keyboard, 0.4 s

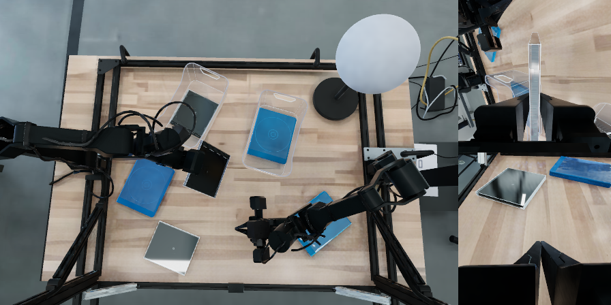R 31 952 -49, -84 54 -4, -4 1 100, 0. L -89 858 133, 68 72 -14, -68 69 24, 10. Camera 1012, 0 98 20, 100 0 0

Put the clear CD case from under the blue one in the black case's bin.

R> a18 r6 s13 q4 j1 L> a19 r21 w35 e1 x10
